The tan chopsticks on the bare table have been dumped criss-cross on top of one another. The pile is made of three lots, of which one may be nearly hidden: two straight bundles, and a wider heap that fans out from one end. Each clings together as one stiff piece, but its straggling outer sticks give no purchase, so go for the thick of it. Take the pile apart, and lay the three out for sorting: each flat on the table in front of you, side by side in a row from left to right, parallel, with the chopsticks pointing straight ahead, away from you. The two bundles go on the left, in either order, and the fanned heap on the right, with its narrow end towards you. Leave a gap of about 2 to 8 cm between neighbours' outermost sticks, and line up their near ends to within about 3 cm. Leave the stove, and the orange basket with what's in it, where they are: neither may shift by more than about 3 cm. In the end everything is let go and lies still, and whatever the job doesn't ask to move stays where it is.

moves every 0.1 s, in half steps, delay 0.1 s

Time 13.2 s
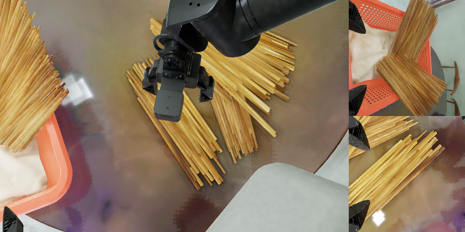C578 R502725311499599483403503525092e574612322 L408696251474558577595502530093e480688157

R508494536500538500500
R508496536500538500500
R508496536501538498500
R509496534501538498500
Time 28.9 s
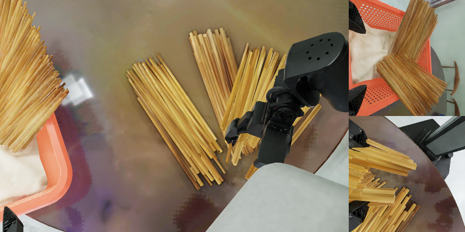C578 R543735280487595471405497531079e616618313 L408696251474558577595502530093e480688157

R522500505501492498490
R513500505
R511502508500496500490
R512502507502496501490
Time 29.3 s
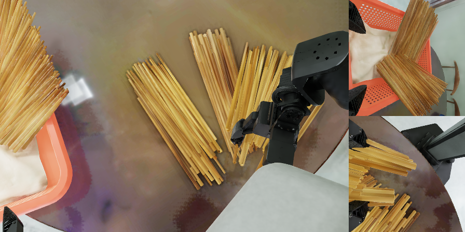C578 R546735280489595470404497527079e618617312 L408696251474558577595502530093e480688157

R513502509503496499490
R513500505501494498490e503492499
R512500504
R510500507500496500490
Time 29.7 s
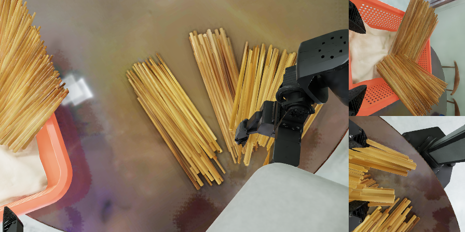C578 R548735280490595470403497523078e620617311 L408696251474558577595502530093e480688157

R506500506
R502502508
R502502505
R502502505
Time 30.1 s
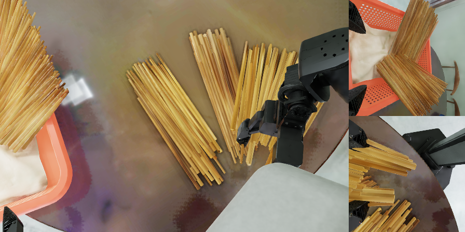C578 R549735281490595469403497522078e621616310 L408696251474558577595502530093e480688157

R500502504
R500502504
R502500505
R501500503
R501502503
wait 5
R509500505502496501490
R516500504502492501490
R523498508500490500490
R527500510500488500490
R528500515502488501490
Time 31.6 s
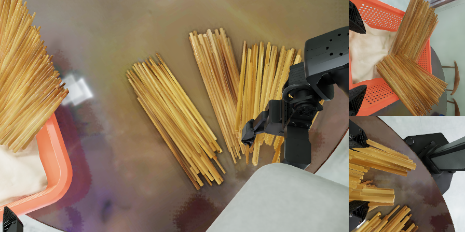C578 R553735282492595469401496514078e623616309 L408696251474558577595502530093e480688157

R529500513500488500490
R527500517500490500490
R526500519502490501490
R525500518502490501490
